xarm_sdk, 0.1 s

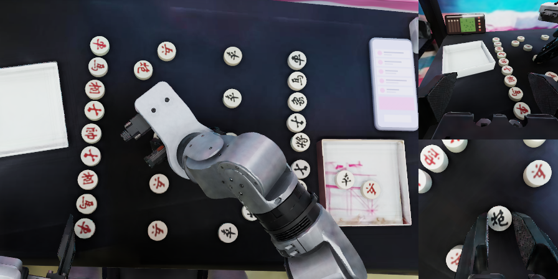R 283 1 14, 35 34 -87, 68 -73 -1, 25. L 164 147 92, 95 -12 -29, -13 -99 -1, 82. Camera 142 9 701, 20 -10 -97, 4 -99 11
right.set_servo_cartesian([283.0, 0.8, 14.4, -179.2, -29.2, 42.8])
right.set_gripper_position(258)
left.set_servo_cartesian([163.9, 147.1, 91.9, -178.0, -73.1, -9.1])
left.set_gripper_position(850)

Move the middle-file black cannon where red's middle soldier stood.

right.set_servo_cartesian([282.6, 1.3, 16.8, -179.5, -29.2, 43.0])
right.set_gripper_position(369)
left.set_servo_cartesian([163.9, 147.2, 91.9, -177.9, -73.1, -9.2])
